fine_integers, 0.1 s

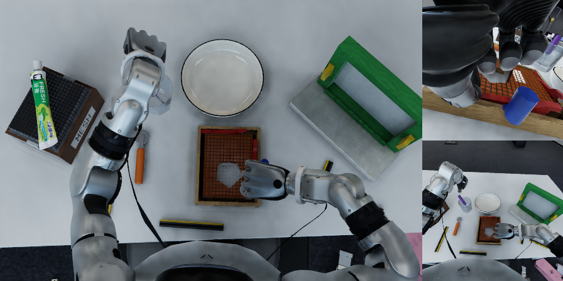R 209 -90 27, 8 10 -99, 0 -100 -10, 0, tips 10 -85 130, 7 -98 130, 13 -74 87, 27 -78 83, 40 -81 75. L 403 130 159, -8 26 -96, 98 -13 -12, 31, tips -5 74 134, -6 118 133, 5 79 82, 19 82 79, 34 82 75. Camera 61 -6 947, 25 1 -97, 4 -100 0
20888,-8998,2665,-30397,133,-1234,0,979,-8477,13019,652,-9808,12980,1307,-7400,8718,2685,-7802,8257,3984,-8088,7457,40318,12994,15908,-21805,-18845,-1655,3080,-474,7351,13395,-636,11776,13283,498,7876,8210,1936,8236,7918,3393,8245,7525

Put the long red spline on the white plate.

21020,-9004,4378,-30401,131,-1276,1099,889,-8177,13214,618,-10233,13211,1307,-7400,8718,2685,-7802,8259,3984,-8088,7456,40322,13000,15892,-21787,-18850,-1632,3573,-466,7378,13386,-630,11746,13278,498,7876,8212,1936,8236,7918,3393,8245,7525
